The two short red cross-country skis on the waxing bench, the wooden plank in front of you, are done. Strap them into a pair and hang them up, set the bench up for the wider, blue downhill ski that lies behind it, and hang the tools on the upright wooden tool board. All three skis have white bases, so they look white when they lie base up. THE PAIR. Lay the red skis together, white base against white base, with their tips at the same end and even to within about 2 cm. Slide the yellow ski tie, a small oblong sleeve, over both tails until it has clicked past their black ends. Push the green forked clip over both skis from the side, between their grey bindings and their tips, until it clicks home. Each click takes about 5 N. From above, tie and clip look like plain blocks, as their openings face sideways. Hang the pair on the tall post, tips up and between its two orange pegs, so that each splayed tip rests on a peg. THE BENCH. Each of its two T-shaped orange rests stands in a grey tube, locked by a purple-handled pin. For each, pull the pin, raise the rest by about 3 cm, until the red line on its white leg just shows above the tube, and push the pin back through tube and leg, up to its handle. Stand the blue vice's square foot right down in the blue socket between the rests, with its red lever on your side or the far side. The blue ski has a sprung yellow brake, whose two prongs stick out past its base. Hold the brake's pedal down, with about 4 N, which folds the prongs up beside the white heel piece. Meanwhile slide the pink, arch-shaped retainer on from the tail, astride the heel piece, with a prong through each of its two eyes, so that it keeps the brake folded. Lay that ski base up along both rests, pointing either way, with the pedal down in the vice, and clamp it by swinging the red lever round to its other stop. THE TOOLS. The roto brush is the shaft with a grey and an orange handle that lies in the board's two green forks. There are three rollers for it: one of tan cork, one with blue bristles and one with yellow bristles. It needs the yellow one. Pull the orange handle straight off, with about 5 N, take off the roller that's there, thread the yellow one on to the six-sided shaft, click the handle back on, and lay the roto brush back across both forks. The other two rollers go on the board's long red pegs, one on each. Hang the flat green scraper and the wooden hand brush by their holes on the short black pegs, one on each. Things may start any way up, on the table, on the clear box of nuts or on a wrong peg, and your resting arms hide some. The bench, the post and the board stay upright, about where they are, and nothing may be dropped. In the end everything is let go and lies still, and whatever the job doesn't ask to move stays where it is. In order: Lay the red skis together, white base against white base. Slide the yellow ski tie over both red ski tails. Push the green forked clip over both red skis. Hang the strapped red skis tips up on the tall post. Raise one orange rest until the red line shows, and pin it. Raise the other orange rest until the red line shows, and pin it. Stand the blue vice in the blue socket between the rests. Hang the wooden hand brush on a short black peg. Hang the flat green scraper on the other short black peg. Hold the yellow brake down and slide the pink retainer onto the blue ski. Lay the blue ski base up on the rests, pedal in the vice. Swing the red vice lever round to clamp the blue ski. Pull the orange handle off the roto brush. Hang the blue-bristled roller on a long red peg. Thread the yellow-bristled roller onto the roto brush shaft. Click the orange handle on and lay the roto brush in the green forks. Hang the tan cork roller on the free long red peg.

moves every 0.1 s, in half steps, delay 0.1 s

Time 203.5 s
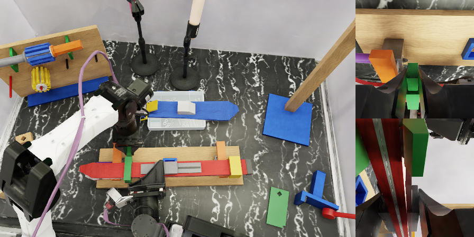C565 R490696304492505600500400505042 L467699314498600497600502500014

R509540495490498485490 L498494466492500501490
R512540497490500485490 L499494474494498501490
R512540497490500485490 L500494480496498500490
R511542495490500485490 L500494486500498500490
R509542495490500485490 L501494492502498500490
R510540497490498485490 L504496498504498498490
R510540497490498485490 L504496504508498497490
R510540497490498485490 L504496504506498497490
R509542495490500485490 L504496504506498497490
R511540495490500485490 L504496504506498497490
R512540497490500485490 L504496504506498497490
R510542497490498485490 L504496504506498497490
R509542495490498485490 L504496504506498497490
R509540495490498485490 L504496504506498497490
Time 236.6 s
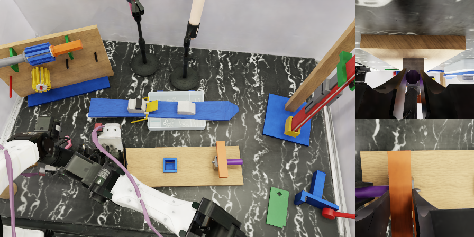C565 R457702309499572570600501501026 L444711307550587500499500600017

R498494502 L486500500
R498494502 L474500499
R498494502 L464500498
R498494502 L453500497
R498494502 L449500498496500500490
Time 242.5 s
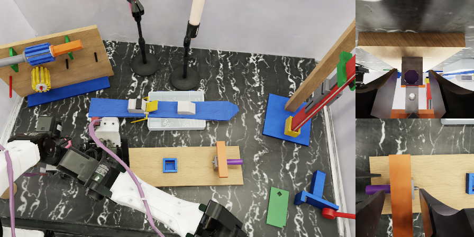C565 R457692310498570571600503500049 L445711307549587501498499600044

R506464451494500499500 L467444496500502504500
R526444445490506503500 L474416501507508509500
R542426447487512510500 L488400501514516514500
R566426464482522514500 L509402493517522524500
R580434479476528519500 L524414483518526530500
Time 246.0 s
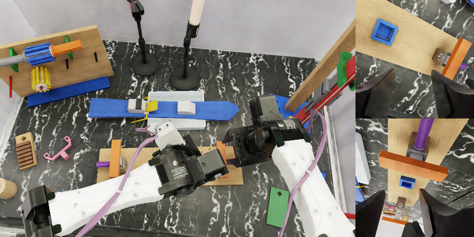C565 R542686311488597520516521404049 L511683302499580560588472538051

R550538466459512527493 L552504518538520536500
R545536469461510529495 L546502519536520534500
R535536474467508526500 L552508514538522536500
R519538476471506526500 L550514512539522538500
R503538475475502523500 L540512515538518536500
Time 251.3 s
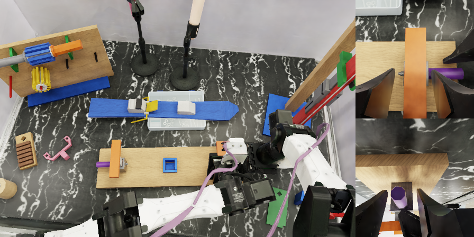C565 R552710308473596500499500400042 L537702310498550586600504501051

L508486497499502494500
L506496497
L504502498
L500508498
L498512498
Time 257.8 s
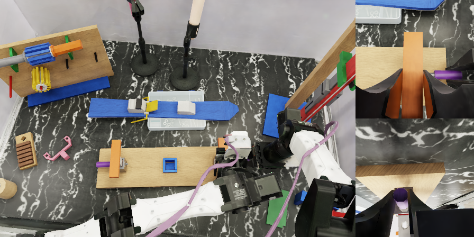C565 R557711308474596499499498400017 L538692310499551586600501501026

R469500496 L500494500
R468500498 L500494500
R468500498 L500494500
R468500498 L500494498
R470500498 L502494498
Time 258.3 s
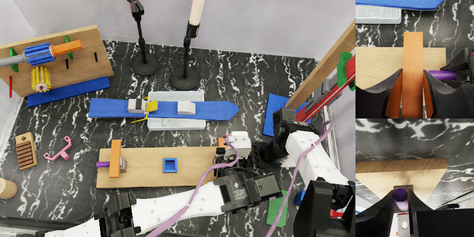C565 R554711308474597498499498400017 L538692310499551586600501501026

R473500497506500501490 L500494498
R479500496506500501490 L500494500
R484500498506500501490 L500494500
R486500498 L500496500
R486500498 L502494498
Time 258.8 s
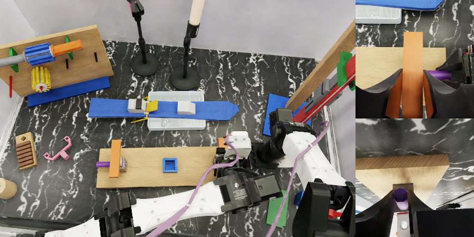C565 R552711308474596499499498400017 L538692310499551586600501501026

R488500497 L502496498
R492500497 L502496498
R492500497 L500496500
R492500497
R492500497
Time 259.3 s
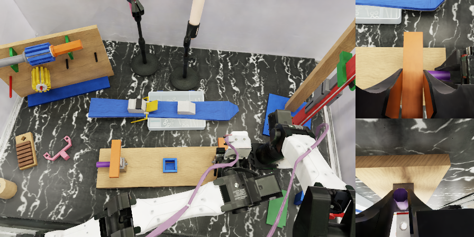C565 R552710308475597501498501400017 L538691310499551586600501501026

R492500497
R496500498498500502528 L502498498500502498524
R500500500500500500528 L502498498500502498524
R500500500500500500525 L500498498500502498523
R506498499 L498504498
R512490501 L495512493497502506500
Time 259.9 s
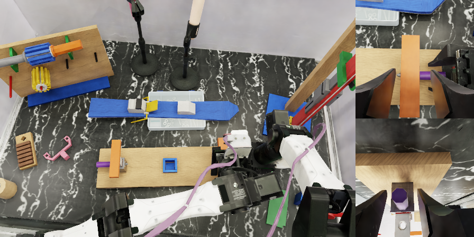C565 R550711308474597501499501400044 L538689310501550587600497501049

R514482500 L497514488497502508500
R522460499 L495508474497502508500
R528438499 L494500464497500508500
R549424492502492496500 L497496454497500506500
R567422486505482493500 L498498448497502506500
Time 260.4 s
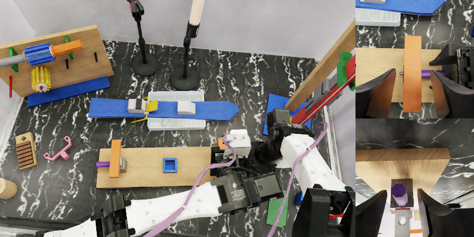C565 R551708308474597501499501400044 L538684309502550587600495501049

R587442470505468489500 L493530459498500514500
R596464457502458484500 L489554475496500521500
R601478452502450482500 L491552491498498518500
R605480451504444479500 L492550497498498518500
R608480455507442477510 L494548499500498516500
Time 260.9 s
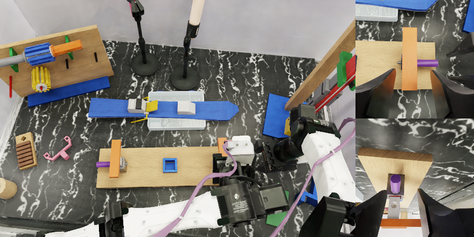C565 R563700305478598502515505401044 L538680303504551586600493500049

R610482457507440477510 L496548498500498514500
R610482459507440477508 L492546499500500516500
R610480463509440475500 L494532499499500512500
R611480465509440475500 L496516498501500506500
R611482465509440475500
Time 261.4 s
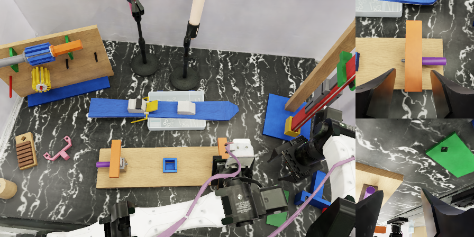C565 R580700299487599502544507411054 L537686303500552586600500500049

R613482471509440475500 L502496500
R618482476511440475500 L502496500
R621482482513440472500 L504494500
R623484484515440472500 L506488499
R619488486513442472500 L506484499
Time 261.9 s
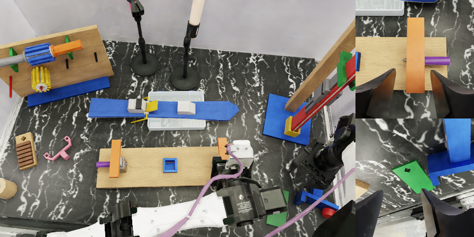C565 R595700293495600504570506429054 L537688303499552586600502501049

R612488491513446474500 L504484500
R596486495509454477500 L502486500
R580496499508464481500 L500486500
R569502502506472483500 L500486500
R561510503506480485500 L500486500
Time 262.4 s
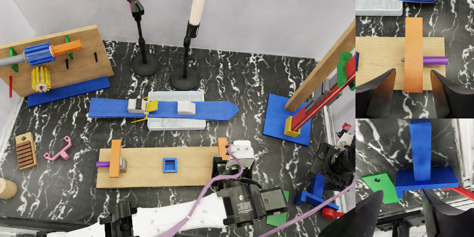C565 R608700291502600509586503449054 L538688303499551586600501500049

R554514500503484488500 L500488500
R544514497501490490500 L498488500
R535520492497492494500 L500488500
R531524490495496495500 L500490500
R529528491496498496500 L500496500
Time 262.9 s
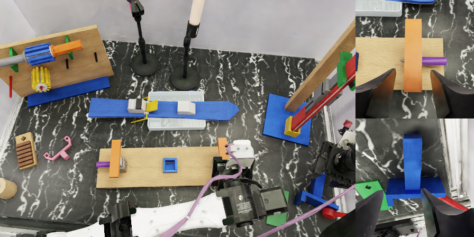C565 R612701292505599514590501456054 L538687303500551586600500500049

R529530491
R529528491
R527522491
R527516491
R527512489 L498504500
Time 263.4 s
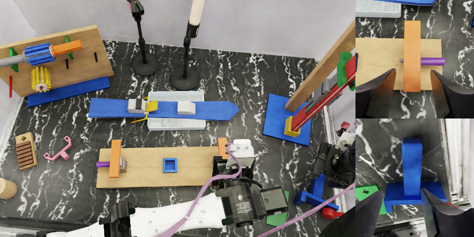C565 R612704293505599514590501457054 L538686303500551586600498500049

R525512489 L496506500
R525512487 L498506500
R525512487 L498508500
R521510489 L498508500
R515504494 L498508500
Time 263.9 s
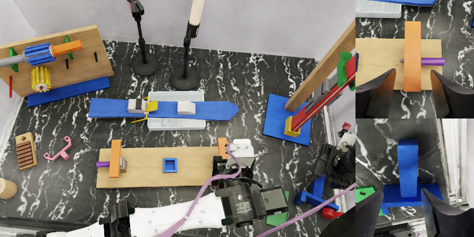C565 R614705292506599513590501456054 L538685303500551586600498500049

R508498499 L498508500
R504496502 L498508500
R502496504 L498508500
R502496504
R502496504
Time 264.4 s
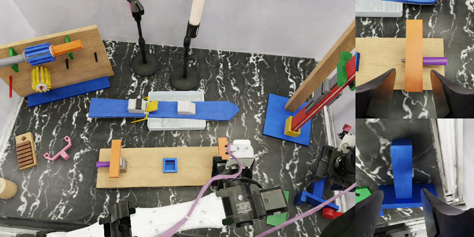C565 R615706291506599511590499457054 L537687303499551586600500500049

R502496504 L502496500
R502496504 L504494500
R502496504 L502494500
R502496504 L502492500
L502494500
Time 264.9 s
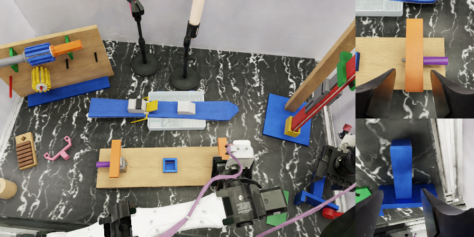C565 R615706291506599512590499457054 L537687302499551586600501500049

L502494500
L502494500
L500494500
L502494500
L502494500
L502496500
hold
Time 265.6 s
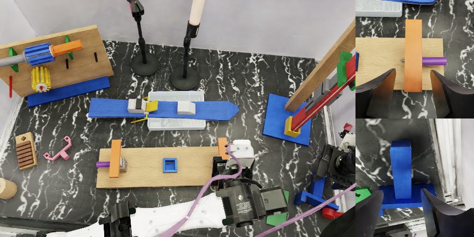C565 R616706291507599512590499457054 L538686303500551586600499500049

L498504500
L498506500
L498506500
R498510498 L498506500
R500520500500502502500 L498510500
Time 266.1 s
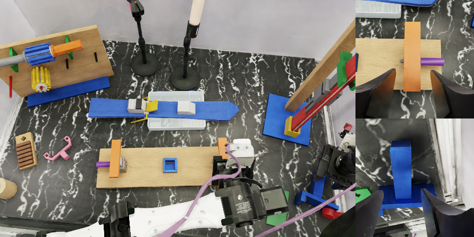C565 R616706291507599512590499457054 L538685303501551586600498500049

R502538500502504502500 L498512500
R502552500 L498512500
R498550496 L498512500
R496546498 L498512500
R496538502 L498510500
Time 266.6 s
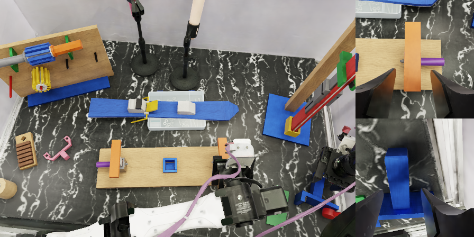C565 R617711291507599512590499456054 L538685303500551586600499500049

R496536502 L500506500
R494536501
R492534499
R492532499
R492532499
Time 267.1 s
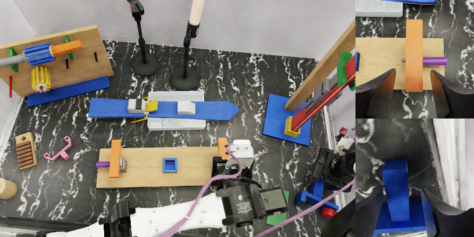C565 R618715292508599513590499456054 L537687303500551586600500500049

R492532497
R490526497
R489520495
R489514495
R489512493
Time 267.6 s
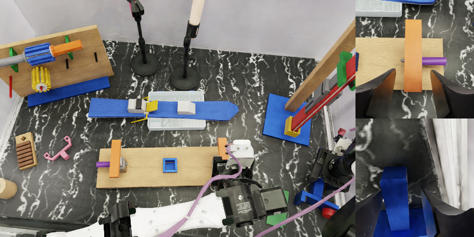C565 R618718293508599513590499456054 L538687303500551586600500500049

R487512493
R487512493
R489510493
R493506495
R496504498
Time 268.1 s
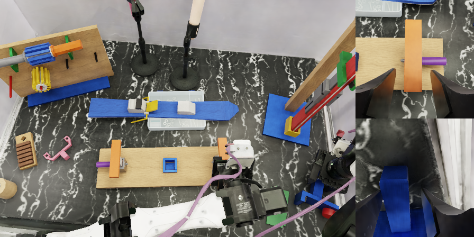C565 R617719292507599512589499455054 L538687303500551586600500500049

hold
hold
hold
hold
R500498500500502502460
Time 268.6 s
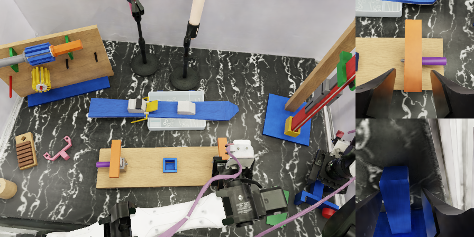C565 R617720292507599512589499455054 L538687303500551586600500500049

R500498500500502502460
R500498500500502500460
R502498500500500500473
R502498500500500500473
R502498498500500500473
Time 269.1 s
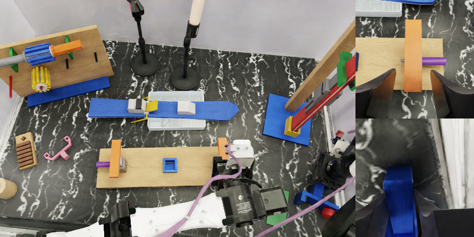C565 R617720292506599513589501455028 L538687303500551586600500500049

R502488502 L491482495496502496527
R504478504502500498490 L481468490493502493527
R507454505 L466436484486504482519
R509432509505500495490 L463406478480506470500
R495408509504504498490 L459388473475508461500
